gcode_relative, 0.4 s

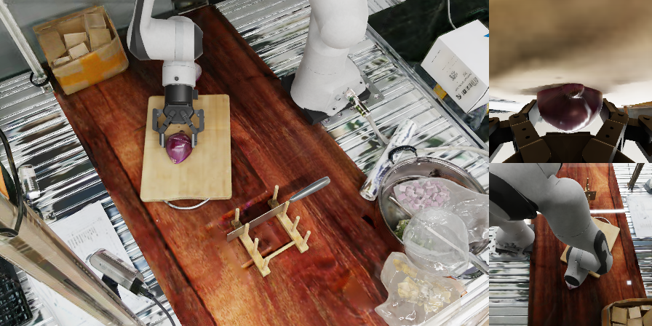R 425 -32 35, 43 75 -50, -87 49 0, 72. Camera 578 556 1000, -25 -41 -88, -87 49 2

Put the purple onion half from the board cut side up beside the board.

G91 G1 X0.0 Y-6.0 Z21.2 A-2.6 B0.7 C0.3 S27.8
